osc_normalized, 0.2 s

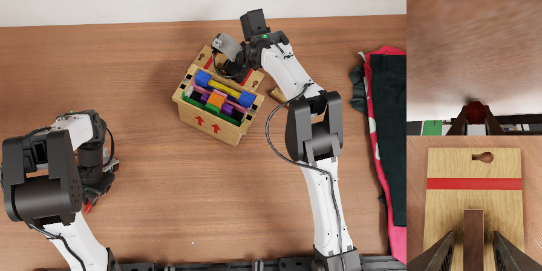R 562 -57 23, 27 42 -86, 83 -55 0, 39. L 190 316 14, -53 21 -82, -35 -94 -1, 16. Camera 24 31 896, 36 -1 -93, -4 -100 0

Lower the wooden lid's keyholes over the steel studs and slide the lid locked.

[0.005, 0.006, 0.007, 0.008, -0.001, 0.003, 1.00, 0.000, 0.000, 0.000, 0.000, 0.000, 0.000, 1.00]
